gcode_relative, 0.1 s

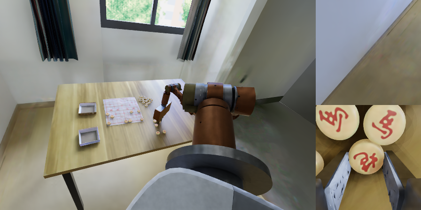R 384 -813 16, 1 0 -100, -7 -100 0, 22. L 611 471 -73, 65 2 -76, 2 -100 -1, 84. Base. Head -62 45. Camera 140 -46 778, 27 -74 -61, -87 -46 17

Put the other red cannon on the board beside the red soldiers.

T1 G91 G1 X-1.8 Y1.0 Z1.3 A0.2 B0.3 C-0.2 S12.7
T2 G91 G1 X0.0 Y0.0 Z0.0 A0.0 B0.0 C0.0 S83.1
